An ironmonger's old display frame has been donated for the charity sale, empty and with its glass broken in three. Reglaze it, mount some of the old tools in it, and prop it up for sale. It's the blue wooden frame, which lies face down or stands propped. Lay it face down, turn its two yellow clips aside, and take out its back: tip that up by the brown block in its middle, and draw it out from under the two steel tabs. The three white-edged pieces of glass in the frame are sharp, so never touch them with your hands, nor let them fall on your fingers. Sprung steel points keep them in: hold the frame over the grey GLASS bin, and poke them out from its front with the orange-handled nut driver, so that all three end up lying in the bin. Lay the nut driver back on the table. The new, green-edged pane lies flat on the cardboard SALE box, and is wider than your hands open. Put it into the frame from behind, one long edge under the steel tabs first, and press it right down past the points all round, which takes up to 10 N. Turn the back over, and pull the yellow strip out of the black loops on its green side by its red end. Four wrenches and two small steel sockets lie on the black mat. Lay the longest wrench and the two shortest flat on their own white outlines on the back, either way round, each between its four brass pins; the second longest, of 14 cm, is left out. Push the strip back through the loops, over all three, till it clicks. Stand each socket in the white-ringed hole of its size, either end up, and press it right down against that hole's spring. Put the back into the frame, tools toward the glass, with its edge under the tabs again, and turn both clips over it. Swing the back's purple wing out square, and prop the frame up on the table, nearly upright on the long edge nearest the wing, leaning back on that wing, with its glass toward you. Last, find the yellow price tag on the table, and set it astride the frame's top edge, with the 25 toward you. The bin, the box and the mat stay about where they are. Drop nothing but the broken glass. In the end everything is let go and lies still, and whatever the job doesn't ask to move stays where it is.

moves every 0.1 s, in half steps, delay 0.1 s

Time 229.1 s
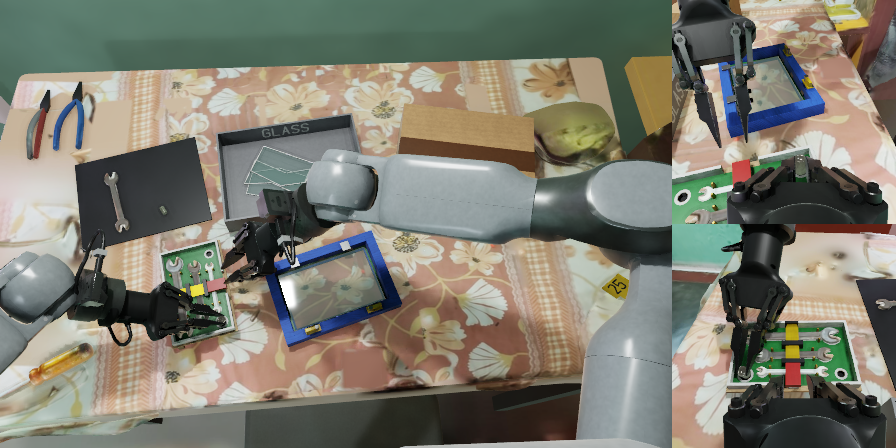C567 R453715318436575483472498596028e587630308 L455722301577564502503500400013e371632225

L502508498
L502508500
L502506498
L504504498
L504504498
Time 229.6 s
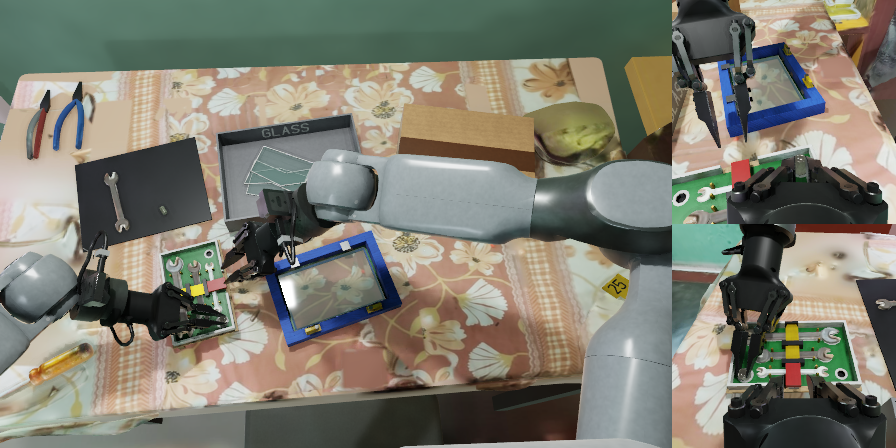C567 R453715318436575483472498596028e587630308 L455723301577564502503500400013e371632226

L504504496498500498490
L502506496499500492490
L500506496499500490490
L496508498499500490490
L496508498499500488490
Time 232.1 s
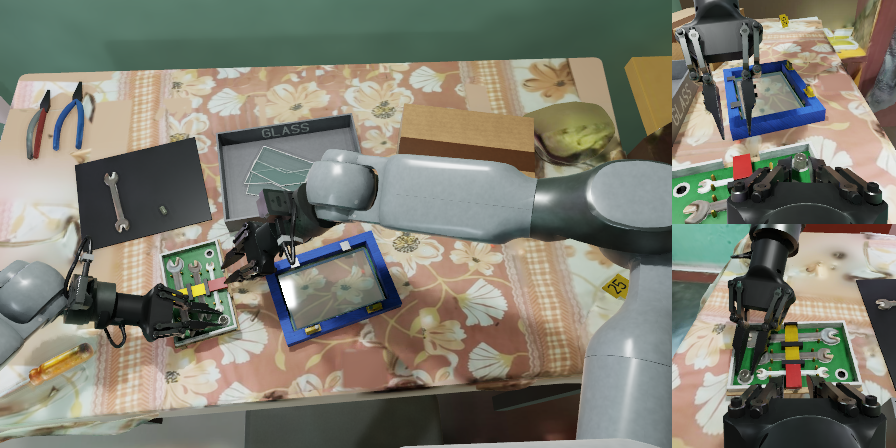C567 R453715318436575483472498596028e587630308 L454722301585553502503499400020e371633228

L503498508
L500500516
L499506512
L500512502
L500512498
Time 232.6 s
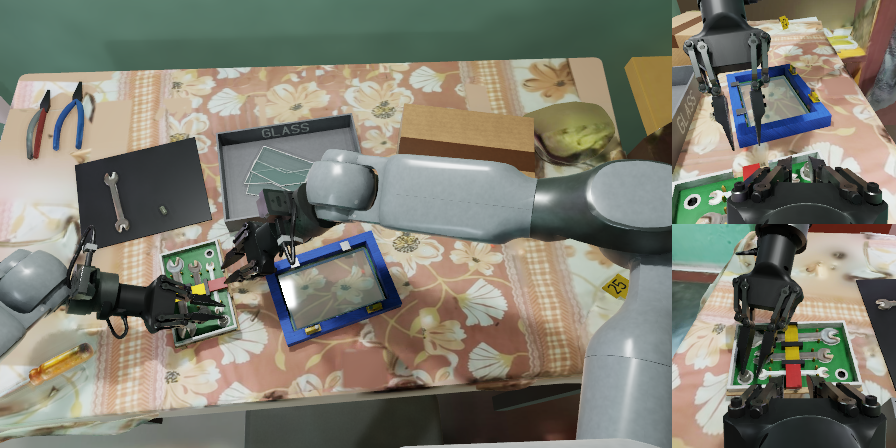C567 R453715318436575483472498596028e587630308 L455721304585553502502500400020e372632231

L500512498
L500510500
L498510498
L498510496
L498508496
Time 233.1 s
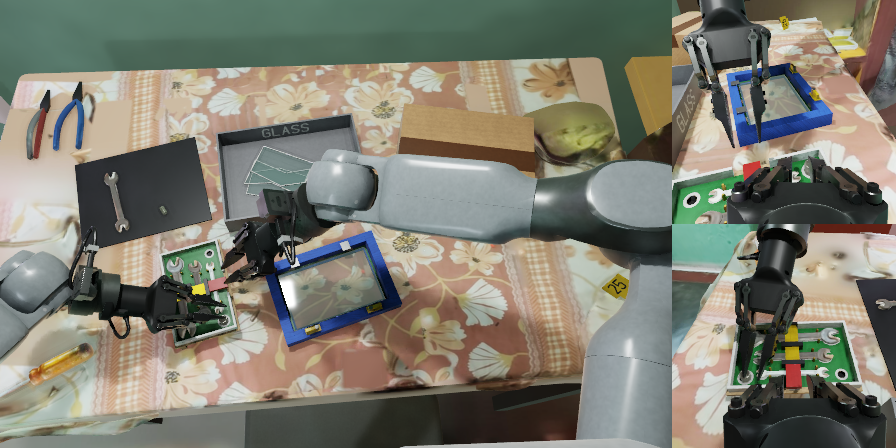C567 R453715318436575483472498596028e587630308 L455722304585552502502500400020e372632231

L498496496
L500482496
L484450496
L470424499
L478408504
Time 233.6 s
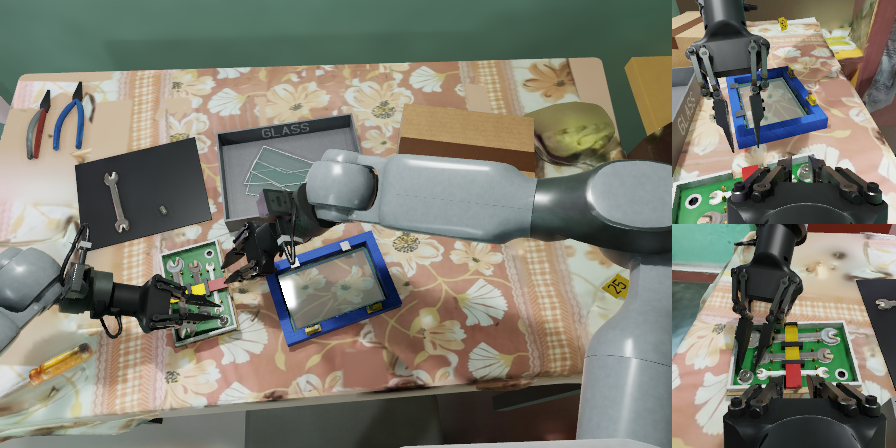C567 R453715318436575483472498596028e587630308 L452716303585553501502499400020e371632227

L496400504
L506396501
L506396501
L504398500
L504396500
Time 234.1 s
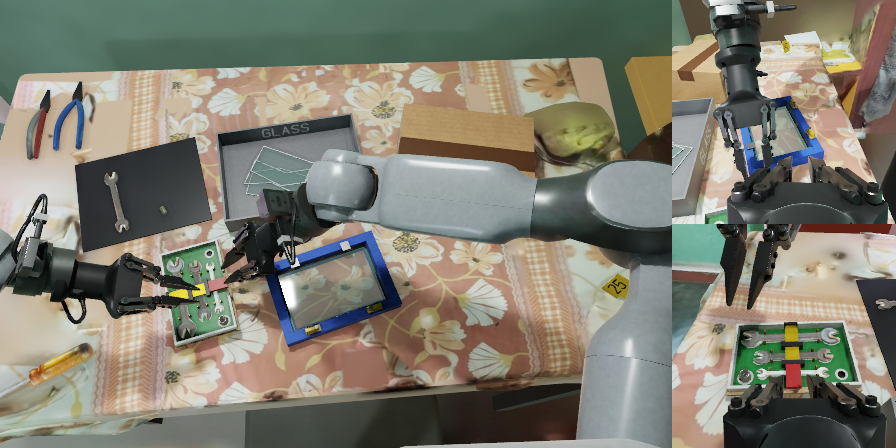C567 R453715318436575483472498596028e587630308 L450692304585553501503499400020e371634217

L504438498
L504478498
L500500496
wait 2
L500504498500500502500e500500500
L494516499501502508500e500498504
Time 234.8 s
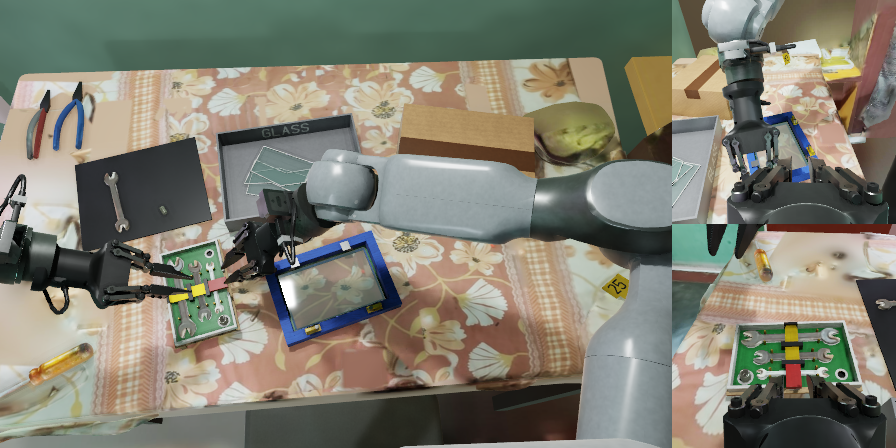C567 R453715318436575483472498596028e587630308 L450682304585553502502500400020e371635216

L488532503504506517500e499494512
L479544508506510525500e500488524
L473556513507512531500e501486532
L462564518509516535500e500488538
L456570522510520539500e502488544
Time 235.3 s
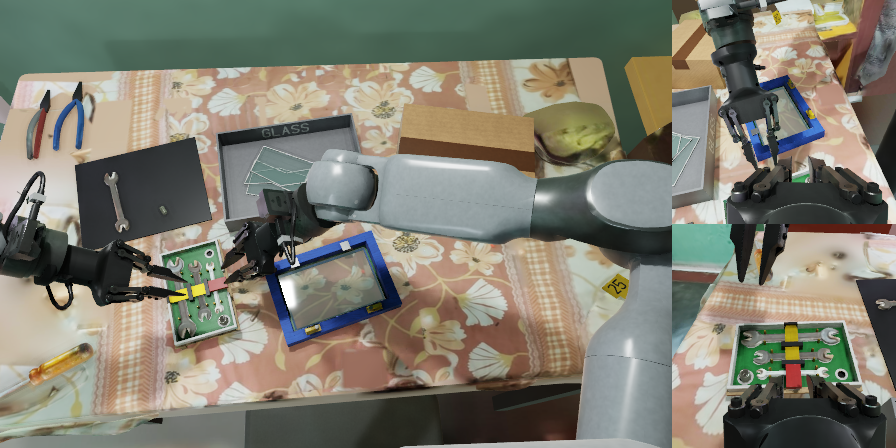C567 R453715318436575483472498596028e587630308 L445693306572569499495504400020e371633220

L449570527512522541500e503490549
L446568535514524544500e505492553
L443566545514526546500e508496559
L445560553516528546500e510502563
L448554559516530544500e512508561
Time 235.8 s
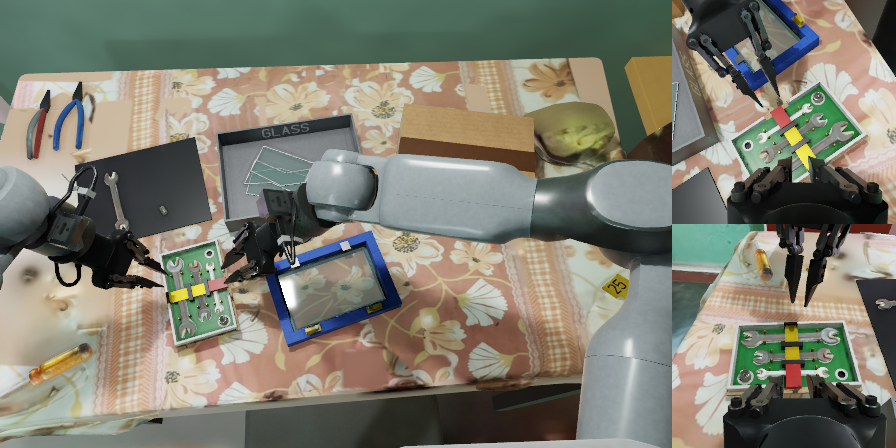C567 R453715318436575483472498596028e587630308 L430710315538593498470510405020e372631233

L456548564516530542500e516512562
L461540569516532542500e518518562
L471534573516532538500e520522560
L483528575517530534500e521526556
L489522575517528532500e521530550
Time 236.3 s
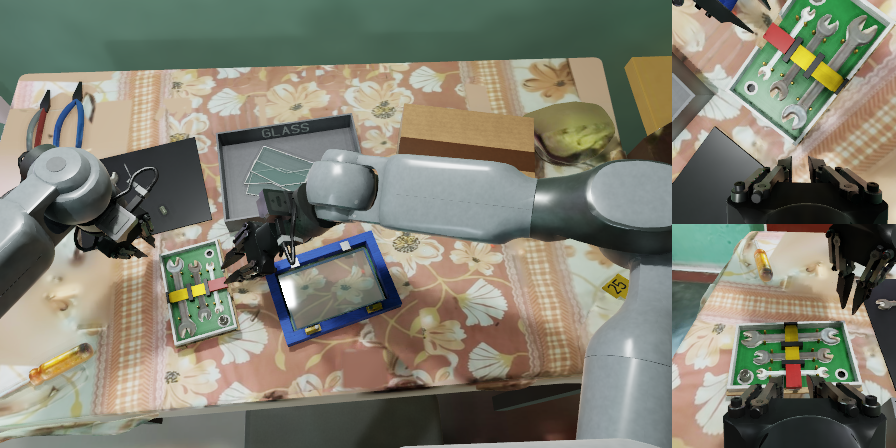C567 R453715318436575483472498596028e587630308 L418721333501600508442507419020e376635248

L499516570517526528500e522532546
L506514565516522524500e522532540
L510512557512520519500e521530536
L513508550510516517500e519528532
L512506539509512513500e516524524
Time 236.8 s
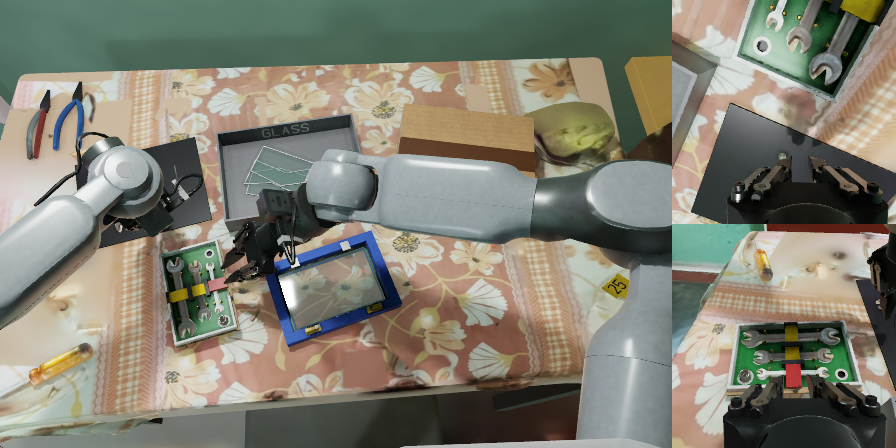C567 R453715318436575483472498596028e587630308 L417724350481595524426502433020e381642259

L512506525505510509500e511518515
L507504515504506504500e507512509
L503502506e504506504
L504500502
hold
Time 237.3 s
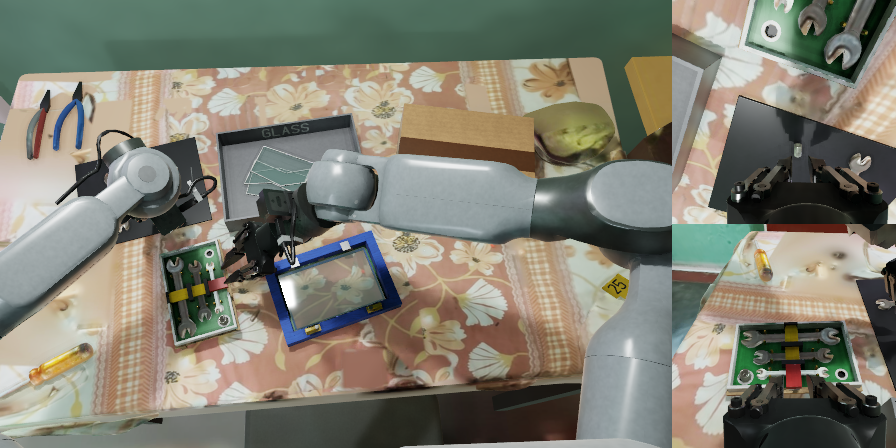C567 R453715318436575483472498596028e587630308 L418725355477593529422500438020e383645262

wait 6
L500510500
L500518500
L500520498
L500512500
L500512500e501486506
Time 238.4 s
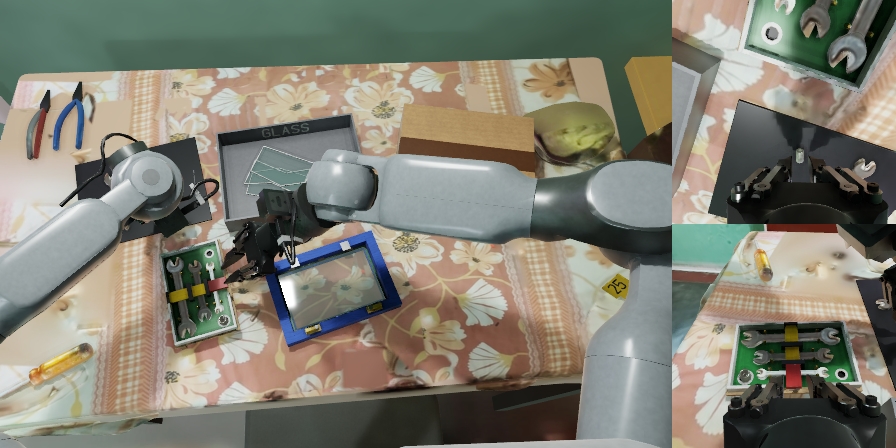C567 R453715318436575483472498596028e587630308 L419727355477593529422500438020e384646262

L500514500e501482508
L498512500
L498512502
L498506502
L498504500
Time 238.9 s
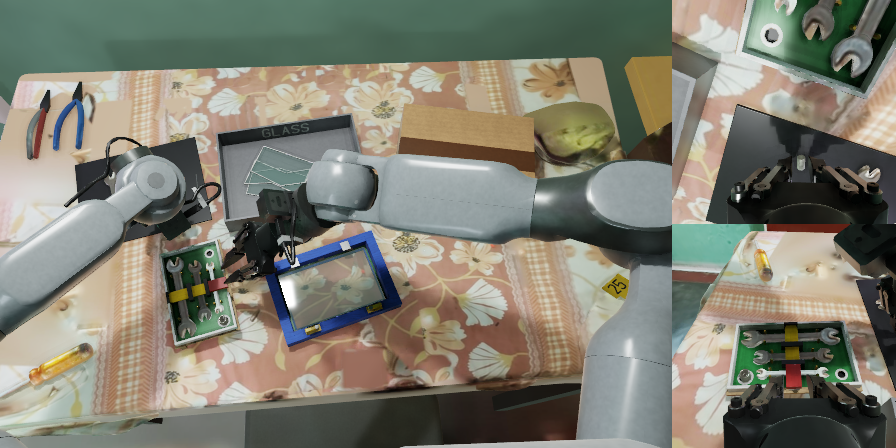C567 R453715318436575483472498596028e587630308 L419730355477593529421500438020e384644263

hold
hold
L500500500500500502481
L500500500500500502481
L500500500500500500489
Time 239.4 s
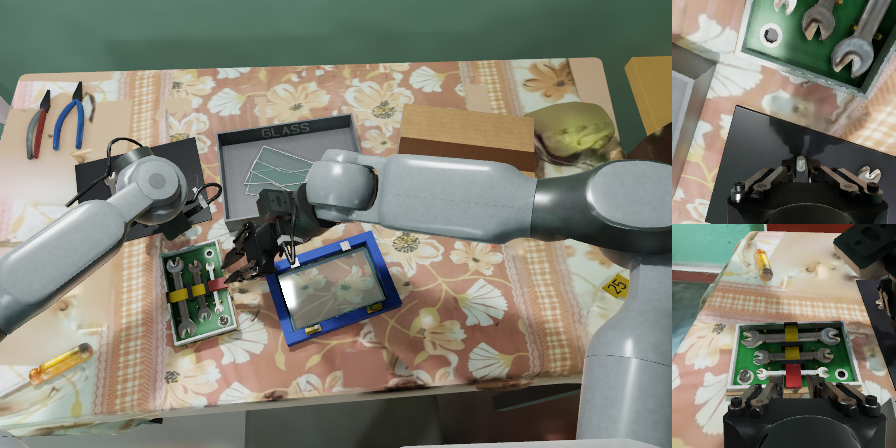C567 R453715318436575483472498596028e587630308 L419731355477593529421500438010e384644263

L498500500500498500493
L498500500500498500493
L498500500500500500493
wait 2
L498480498
L498458498
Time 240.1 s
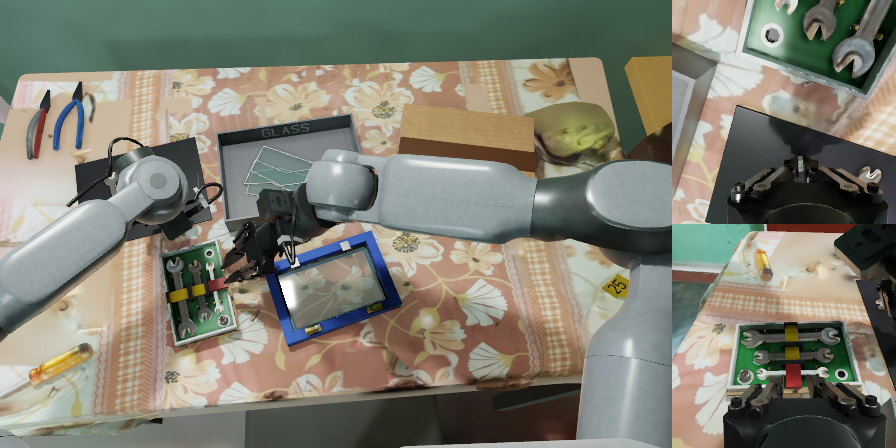C567 R453715318436575483472498596028e587630308 L419730355476593529422499438008e384644263

L507442495499488488493
L517442488498478476493
L515448487497474474493e489470487
L515454487497474474493e489468487
L511466487497472474493
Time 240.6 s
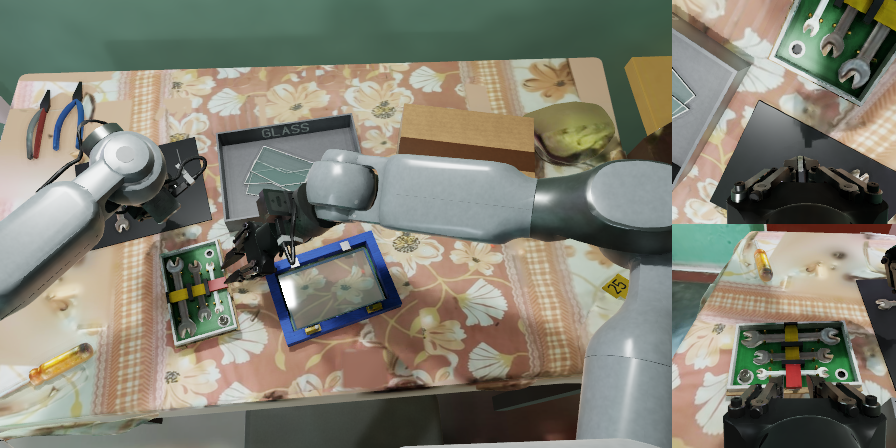C567 R453715318436575483472498596028e587630308 L423719352489597523432509427008e382640260

L509478487497472474493
L514486485497472474493
L516490485497472474493
L514496483495474471493e488490477
L514496483495474471493e488488475
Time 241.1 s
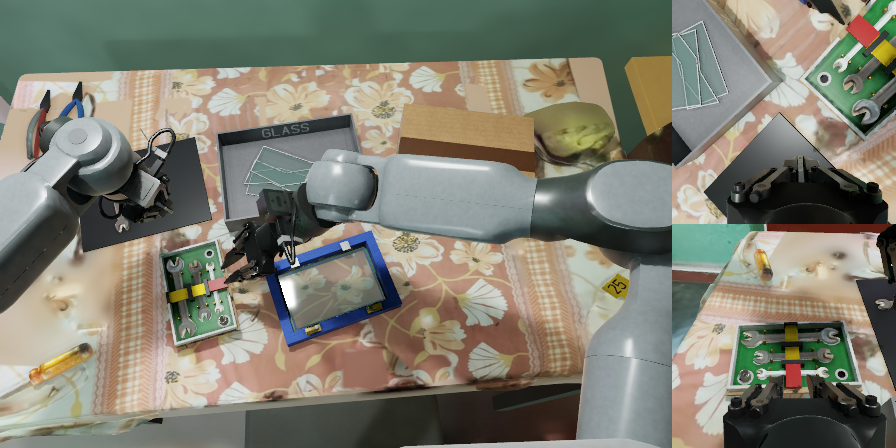C567 R453715318436575483472498596028e587630308 L428715348508598519455520413008e379638256

L508494485495472473493
L514494485495472473493
L514496485495472473493
L514498483495474473493
L514498481497474474493
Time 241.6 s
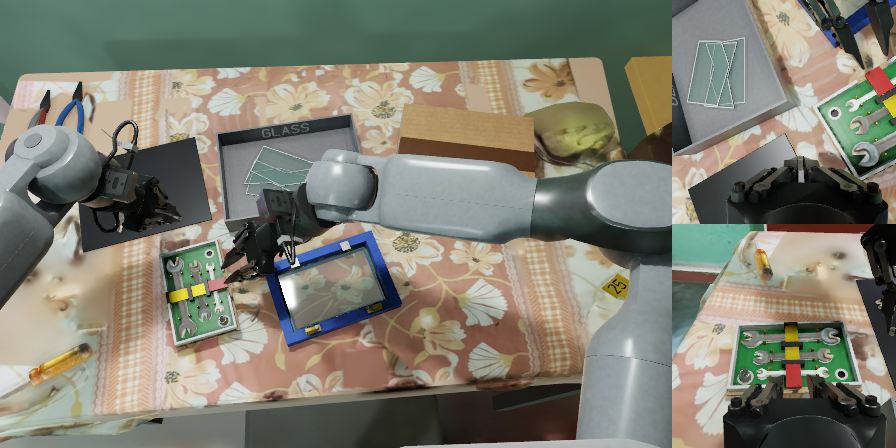C567 R453715318436575483472498596028e587630308 L432713344529594518484524404008e377638249

L516498481497474474493
L518498480495474471493
L518498480495474471493
L516500479495474473493
L518502480495474473493
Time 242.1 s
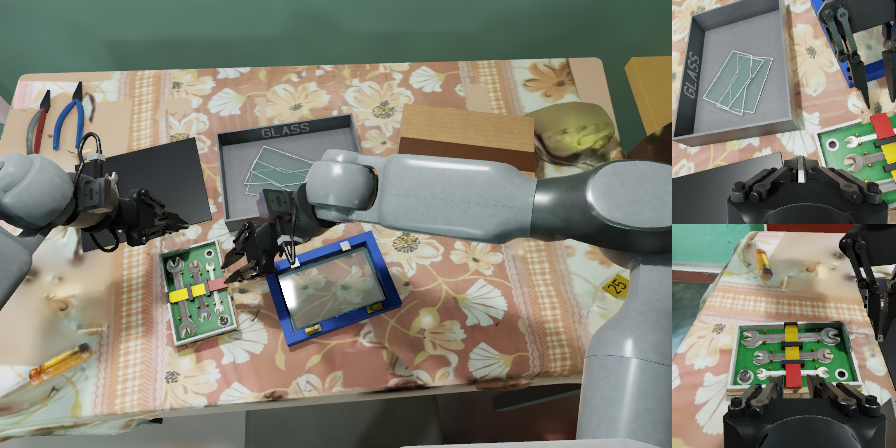C567 R453715318436575483472498596028e587630308 L437713340547585524513520403008e374640239

L518506480493474473493
L518510480493474473493
L518514482494476475493
L514518481496480480493
L512516483496486481493
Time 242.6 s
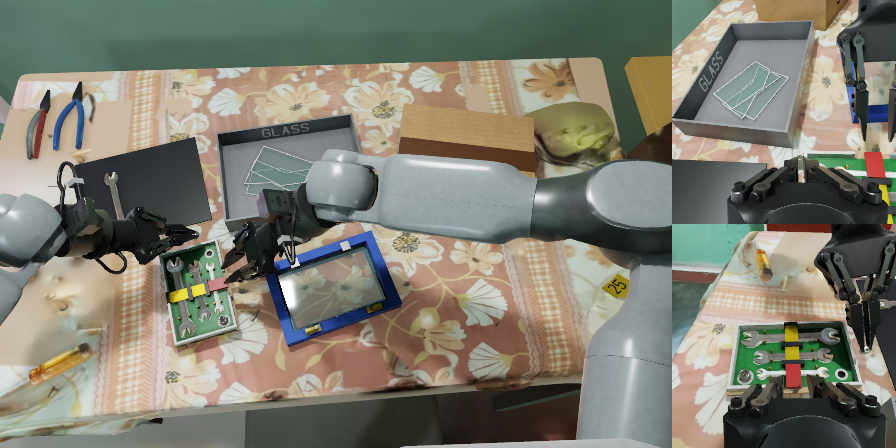C567 R453715318436575483472498596028e587630308 L441714337559573533539510408008e372640230

L510514485495488485493
L507512489497488488493
L509512487497490488493
L509512487497490490493
L509510489497492490493
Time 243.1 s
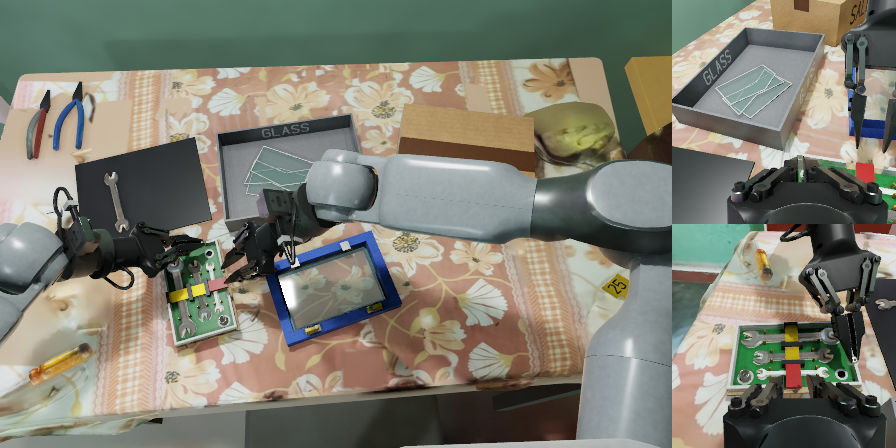C567 R453715318436575483472498596028e587630308 L443717334564566538550502413008e371640226

L507506491499496494493
L500504496
hold
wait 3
L500504496
L502510496
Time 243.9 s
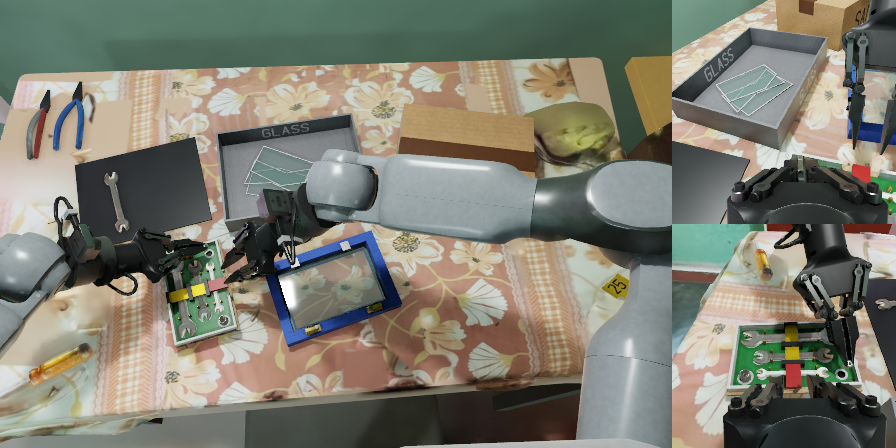C567 R453715318436575483472498596028e587630308 L444719333566564540552500415008e371640225

L500516496
L500516496
L500512498
L500506502
hold
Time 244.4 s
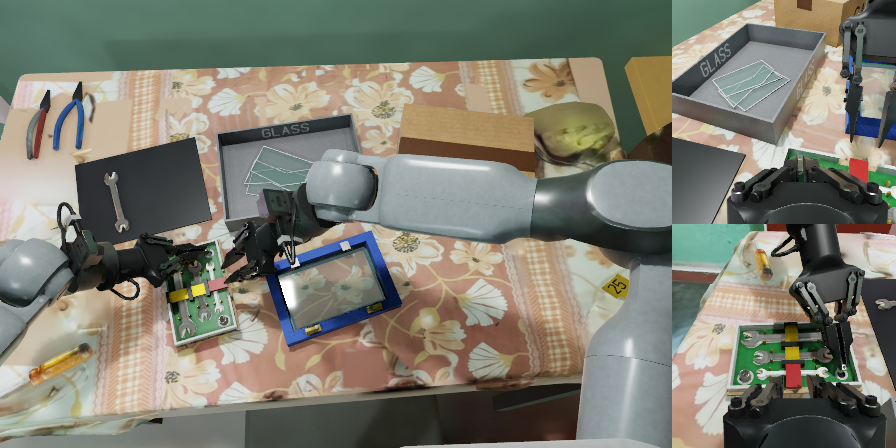C567 R453715318436575483472498596028e587630308 L444721332566564540552499415008e371640225

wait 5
L500504500
L502508502
L502510500
L500510500
L498508500
L500506500
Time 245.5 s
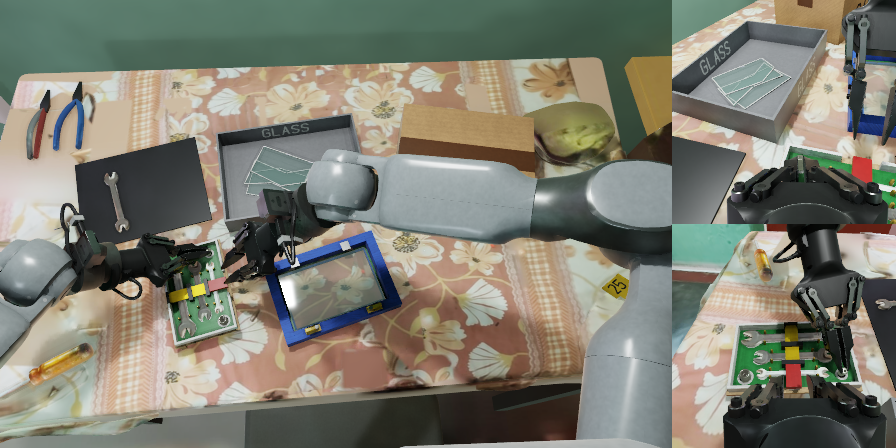C567 R453715318436575483472498596028e587630308 L445723333566564540552500415008e371641226

L500504500
L502504500
L502504500
L502504500
L504504500
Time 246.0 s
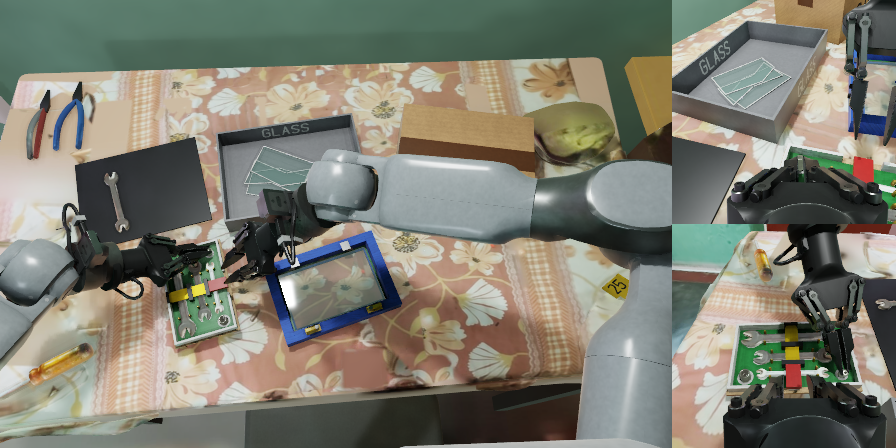C567 R453715318436575483472498596028e587630308 L445723333566564540552500415008e371641226

L504504502502500498493
L502504500505500492493
L498504498505500490493
L494506497505500490493
L492506495505498490493
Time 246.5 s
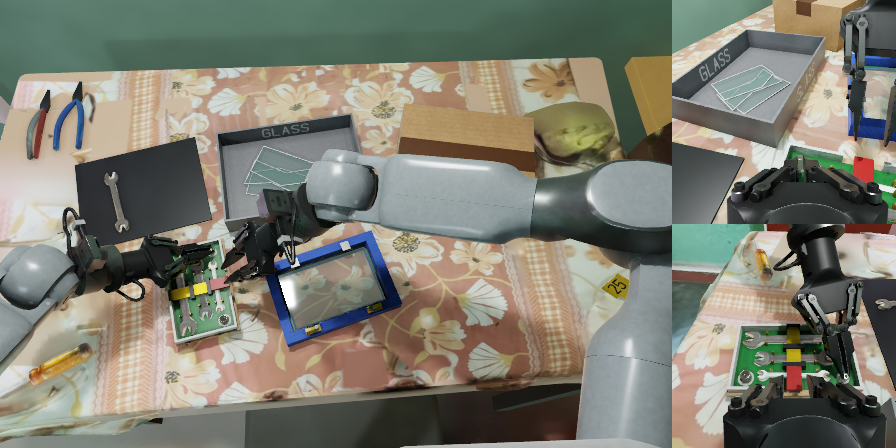C567 R453715318436575483472498596028e587630308 L446724334569559542551500414008e371641226

L492508495505498488493
L490508495505500486493
L490508495505500486493
L490508495507498487493
L492508495503498492493
